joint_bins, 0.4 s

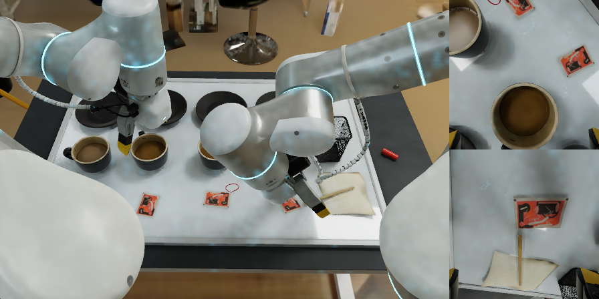R joints -117 44 -6 123 -104 4 65, 569 -199 62, 15 -51 -85, 95 30 -1, 116. L joints 117 61 19 106 73 36 6, 719 216 100, 0 0 -100, -74 68 0, 120. Camera 68 42 831, 64 -3 -77, -3 -100 1

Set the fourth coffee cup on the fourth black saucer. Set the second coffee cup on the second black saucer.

127 139 140 134 135 120 122 229 128 128 128 128 128 128 128 230
